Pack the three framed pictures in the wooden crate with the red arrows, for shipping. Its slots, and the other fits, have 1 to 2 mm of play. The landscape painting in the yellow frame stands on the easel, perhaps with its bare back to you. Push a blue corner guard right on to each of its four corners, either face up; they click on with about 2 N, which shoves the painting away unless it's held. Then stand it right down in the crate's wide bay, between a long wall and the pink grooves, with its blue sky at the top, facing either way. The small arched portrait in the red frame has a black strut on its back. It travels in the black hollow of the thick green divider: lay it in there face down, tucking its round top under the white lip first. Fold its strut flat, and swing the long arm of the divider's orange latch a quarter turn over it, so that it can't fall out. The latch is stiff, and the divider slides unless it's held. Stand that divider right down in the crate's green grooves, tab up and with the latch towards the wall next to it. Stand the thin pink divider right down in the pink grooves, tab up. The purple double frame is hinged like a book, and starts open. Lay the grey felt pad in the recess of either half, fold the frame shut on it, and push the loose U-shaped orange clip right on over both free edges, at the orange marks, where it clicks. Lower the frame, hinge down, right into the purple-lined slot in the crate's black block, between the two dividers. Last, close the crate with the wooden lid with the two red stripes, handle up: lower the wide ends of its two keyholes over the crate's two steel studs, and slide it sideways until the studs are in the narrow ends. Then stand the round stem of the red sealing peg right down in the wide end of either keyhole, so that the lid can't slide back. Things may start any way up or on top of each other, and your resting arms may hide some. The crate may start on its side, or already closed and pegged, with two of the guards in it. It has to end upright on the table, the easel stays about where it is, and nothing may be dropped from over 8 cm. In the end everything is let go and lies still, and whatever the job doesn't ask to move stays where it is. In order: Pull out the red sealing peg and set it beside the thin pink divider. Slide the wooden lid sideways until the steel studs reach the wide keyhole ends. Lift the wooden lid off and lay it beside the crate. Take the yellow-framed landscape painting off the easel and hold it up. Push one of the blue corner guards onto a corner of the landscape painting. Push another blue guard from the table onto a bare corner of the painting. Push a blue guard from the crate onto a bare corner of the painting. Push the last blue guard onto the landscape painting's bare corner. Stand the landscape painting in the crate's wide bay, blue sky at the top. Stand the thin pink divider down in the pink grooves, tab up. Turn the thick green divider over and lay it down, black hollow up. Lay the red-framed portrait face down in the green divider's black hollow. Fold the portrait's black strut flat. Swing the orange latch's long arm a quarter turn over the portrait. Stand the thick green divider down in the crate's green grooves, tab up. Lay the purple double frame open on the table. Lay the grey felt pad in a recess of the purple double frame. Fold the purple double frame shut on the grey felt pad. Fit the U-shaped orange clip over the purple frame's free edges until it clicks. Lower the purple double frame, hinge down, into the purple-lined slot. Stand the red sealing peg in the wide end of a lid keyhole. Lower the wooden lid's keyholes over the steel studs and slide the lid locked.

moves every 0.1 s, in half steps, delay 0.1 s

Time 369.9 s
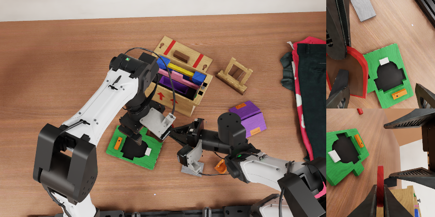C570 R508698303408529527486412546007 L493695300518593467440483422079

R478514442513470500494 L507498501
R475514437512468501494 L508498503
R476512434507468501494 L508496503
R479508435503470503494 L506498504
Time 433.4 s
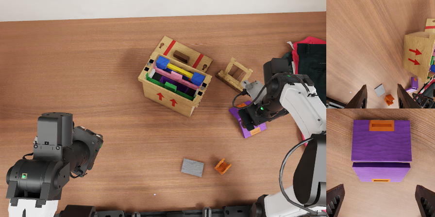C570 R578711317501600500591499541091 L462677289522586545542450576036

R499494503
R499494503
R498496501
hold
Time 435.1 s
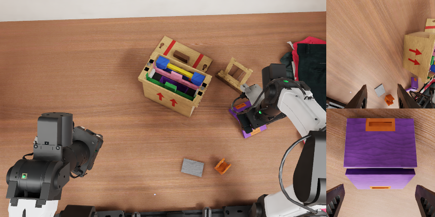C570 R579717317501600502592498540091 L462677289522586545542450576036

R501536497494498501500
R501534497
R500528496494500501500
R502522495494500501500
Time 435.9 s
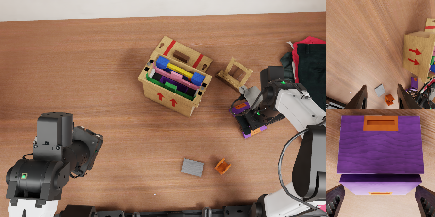C570 R579721317501600501592499540091 L462677289522586545542450576036

R502508499
hold
hold
hold
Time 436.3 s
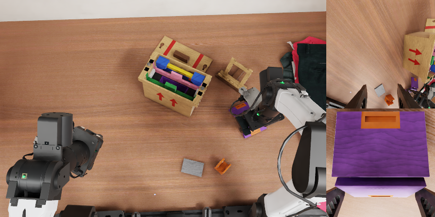C570 R579722316500600499592500540091 L462677289522586545542450576036

R500500500500498500460 L510504507494506496540
R500500500500498500460 L522506514489512490540
R491484515506496499460 L541510523480520481533
R485466529513494500460 L558504530477528473516
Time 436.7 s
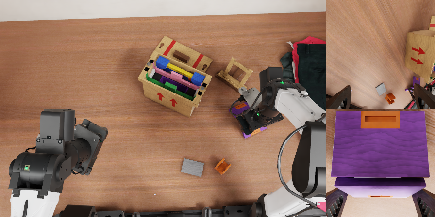C570 R579722316501600499592500540083 L464680291526589537543455578084

R484454527513494500460 L570502532475532470507
R487440524513494500490 L577500528476536467500
R476430500516490501490 L576498526478536466500
R466426478520488504490 L577498524478536466500
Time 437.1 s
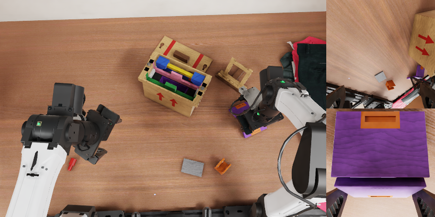C570 R579720316501600500591500540083 L471683296540590518547463580090

R467440476517488503490 L560494516486528474500
R451454461519486507490 L556492516488526475500
R438460456524482509490 L555490519487524473500
R433458456527482512490 L553494520486524474500
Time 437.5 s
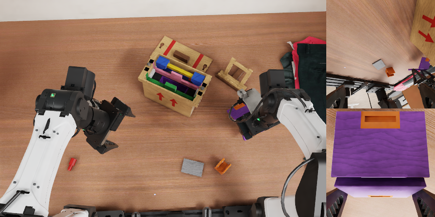C570 R574713311500600507589496546083 L479684300552585502553466578090

R429454465534482511490 L556496520485524472500
R423460463532482512490 L558494521483526473500
R430468464527484512490 L554494521486524474500
R428470469528486513490 L557502522485524472500
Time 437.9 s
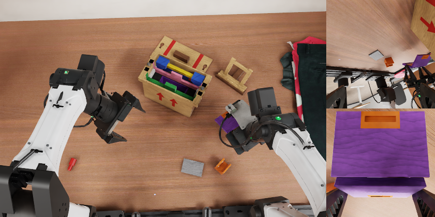C570 R564707304495597523582491556083 L486685303560578486557469576090

R422472470528486513490 L563508522482524471500
R430474473526488512490 L560508521485522472500
R431476479526490512490 L552508511492516477500
R427478481527490512490 L543502507498508481500
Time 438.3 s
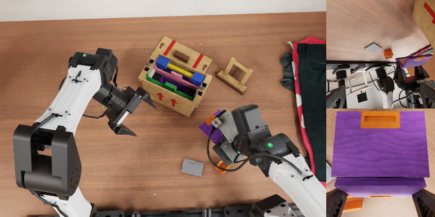C570 R552704299486592535576487564083 L493689307566569471562472573090

R433478483525492511490 L535498504500504485500
R432486487524492509490 L526498503499502487500
R428492492526492508490 L519498502498502490500
R436498490520494506490 L517498503499502494500
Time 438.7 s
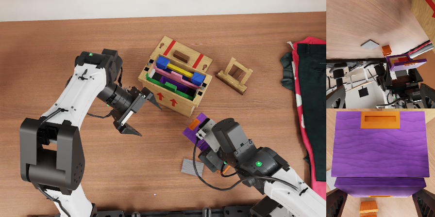C570 R537702296475584547568480571083 L496689307569566468562470572090

R442500494518496505490 L515498504499502494500
R447498500520496504490 L514498502499502494500
R451496503518496505490 L515498504499502494500
R460496503515498504490 L512496501
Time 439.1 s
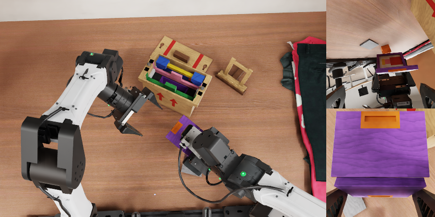C570 R527703296470579553564475573083 L497689307569565468562470572090

R470496501512500503490 L507496501
R475496503512500503490 L504498500
R478496506511500504490
R483496506510500502490
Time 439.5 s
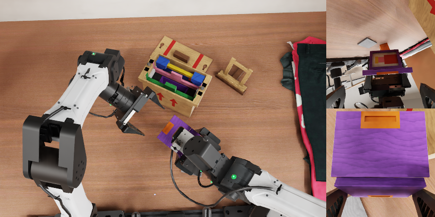C570 R522703297468575557562471573083 L498689307570563467562468572090

R484496503508500503490
R482496504508498503490
R481496502508498503490
R483496501507498501490
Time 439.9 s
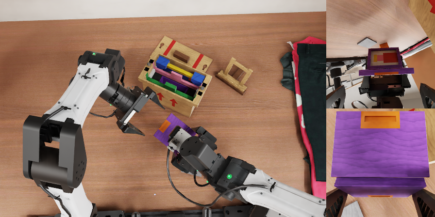C570 R519704299466573560563470572083 L498689307570563467562468572090

R488496499506498499490
R493494499
R495492498
R494490496
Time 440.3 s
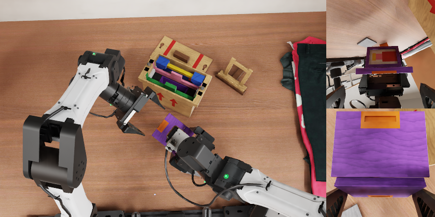C570 R518704299467572561562468572083 L498689307570563467562468572090

R494490496
R495492498
R496492500
R498492501
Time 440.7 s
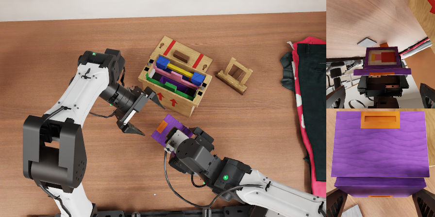C570 R518704299467572561561467572083 L498689307570563467562468572090

R498494501
R498494501
R498494501
R498494501
R498496501
hold
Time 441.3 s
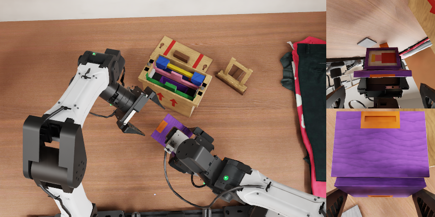C570 R518703299466571562562467572083 L498689307570563467562468572090

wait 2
L507506497
L515510493502500499500
L520514486
L519514478495498498500
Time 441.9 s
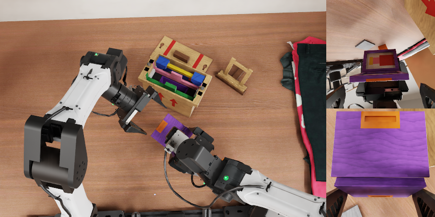C570 R518703299466571562562467572083 L500690308570564469563465570090

L515508480495496498500
L514502483495496498500
L512498483495496498500
L513498485
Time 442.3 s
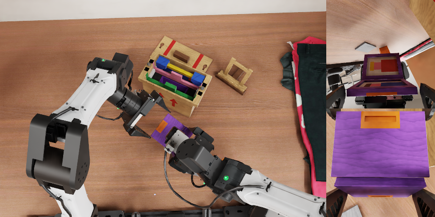C570 R518703299466571562562467572083 L502694306570564468563466570090

L509496487
L509494487
L509494485
L507492486
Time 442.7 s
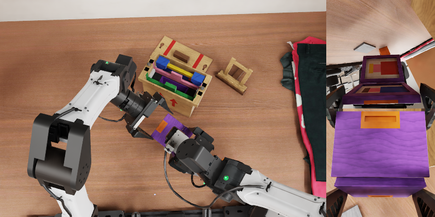C570 R518703299466571562562467572083 L504695305570564468563467571090

L503490488
L500486491
L500486491
L500486491
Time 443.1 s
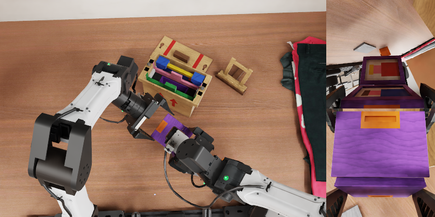C570 R517703299466571562562467572083 L505696305570563467563468571090

L500486491
L499486494
L501486497
L499492498
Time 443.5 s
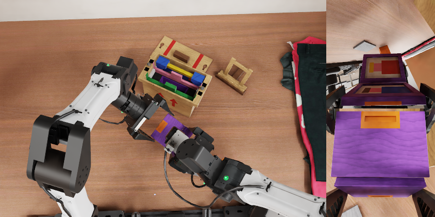C570 R517703299466571562562467572083 L505695304571563468562467572090

hold
hold
hold
hold
L500500500500500500460
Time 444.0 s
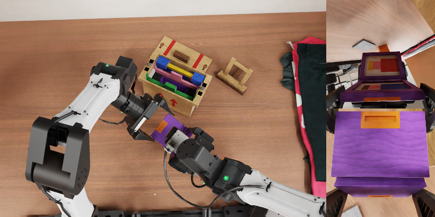C570 R517703299466571562562467572083 L505694304571562468561467572090

L500500500500500500460
L500500500500500500460
L500500500500500500460
L500500500500500500460
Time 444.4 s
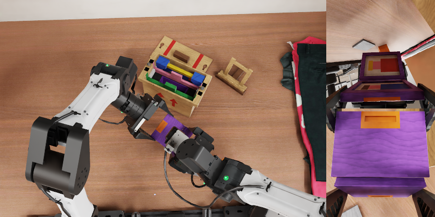C570 R517703299466571562562467572083 L505694304571562468561467572084

R493478503503500507514
R485458509506500513510
R488450503506502513508
R497458493503502507500
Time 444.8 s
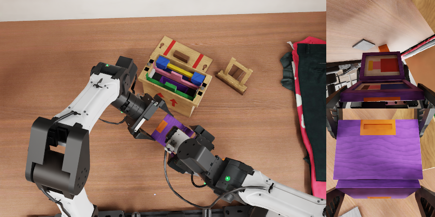C570 R517700299464569563562468571091 L505694304571562468561467572084

R510464480 L491504504501498502490
R519464474 L484504508502496504490
R519464478 L477502502509502505490
R515466484502506504500 L471498500518506505490
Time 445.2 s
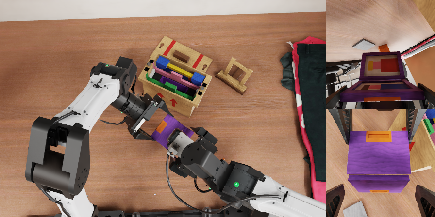C570 R518694294461568562562469572091 L504694304571563468561467572084

R515492495493514499494 L462496498532514507490
R517514503482522495494 L455498499544520508490
R513524505473530495500 L450500497548524509490
R512526503468536497500 L447504496551526510490
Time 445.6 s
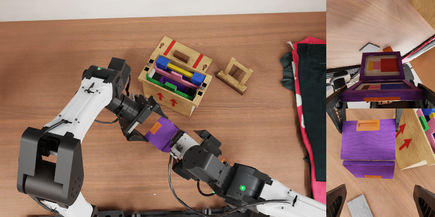C570 R520693293465571561565471571086 L499693302568568473566459563084

R512520501468540502500 L446508497552526511490
R512518501467542504500 L446508497552526513490
R512520501465544505500 L444510497551526514490
R512522501463544506500 L444510497551526514490
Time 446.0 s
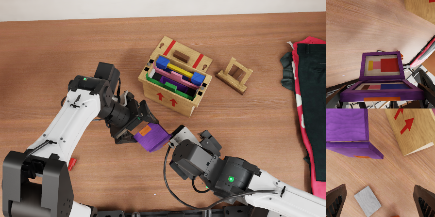C570 R521696292477581553575481563086 L492693301563576485573448543084

R510524498462544504500 L445512499551528514490
R509524496462544504500 L445512499551528514490
R509524496462544504500 L445512499551528514490
R511524495462544504500 L446512497549528515490
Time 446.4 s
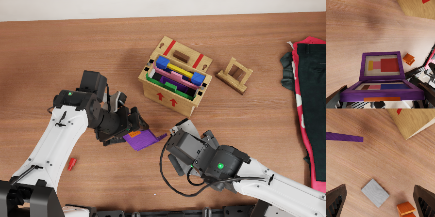C570 R523698292485590541587491549086 L484694300559581498579443521084

R510524493461542502500 L447512496549528515490
R509524491461542502500 L447512496549528515490
R507524492461542502500 L449512495549530515490
R509524491461542501500 L452512496548530513490
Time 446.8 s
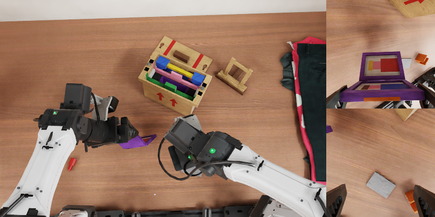C570 R524700291491596527595500532086 L476695298555582513583445497084

R509524491461542501500 L454514495548530513490
R509524491461542501500 L453514493548530513490
R509524491461542501500 L455514492548532513490
R508524490461542501500 L459512493550534512490
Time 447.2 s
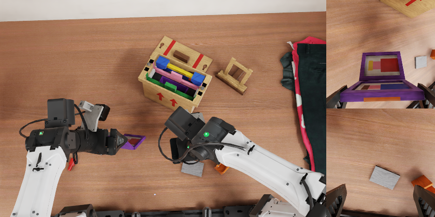C570 R525703290494599510599505512086 L468697297552581527585453476084

R512524492461542501500 L462512493549534510490
R515524493461544501500 L464512493549536510490
R515528493460544499500 L464516493548536509490
R512534488460542499500 L465522492547536507490
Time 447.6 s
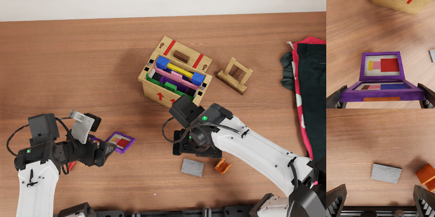C570 R527706290494599492599506488086 L459701295552575540583467455084

R507546472465528496500 L470518492546536505490
R504552461471516496500 L477514493544536504490
R506552455477506493500 L485508496539532504490
R514544458481504491500 L485510496539528504490
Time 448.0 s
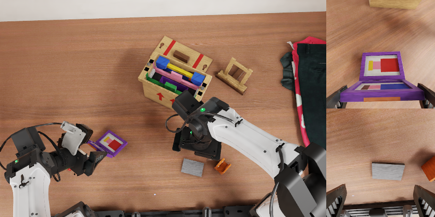C570 R527710289491598483597505478086 L454704293555569547578477441084

R515534466485504491500 L486514498537524505490
R514524474488502492500 L486516498533522505490
R512522474488502492500 L487512501530520504490
R514522474488502492500 L493506503523516502490
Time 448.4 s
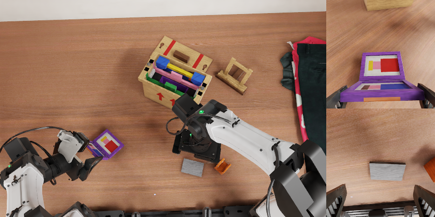C570 R527712287491598481597504476086 L450707292558563552572490431084

R515522475488502492500 L497508503519512502490
R512518479490500492500 L500510504516510501490
R508510488493500494500 L501516502513508499490
R502504495 L501516502513508499490
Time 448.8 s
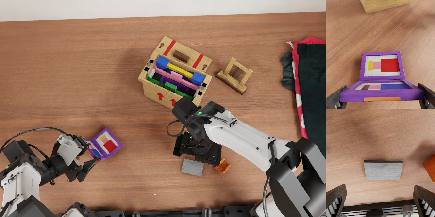C570 R528715285494597477597500476086 L450709292559560553568498427084

R503502497 L501512502510508498490
R503502497 L501506502507506497490
L501502502505502497490
hold
